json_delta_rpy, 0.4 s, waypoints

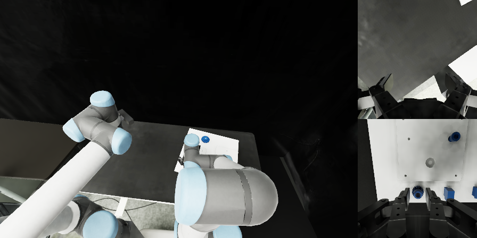R 361 -109 41, 0 0 -100, -27 -96 0, 27. L 336 247 307, 3 0 -100, -68 -74 -2, 85. Camera -127 -43 964, 70 1 -71, 3 -100 3

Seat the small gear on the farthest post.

{"right": {"position": {"x": -0.3, "y": 0.0, "z": -2.6}, "grip": 0.29}, "left": {"position": {"x": 0.0, "y": 0.0, "z": -0.1}}}
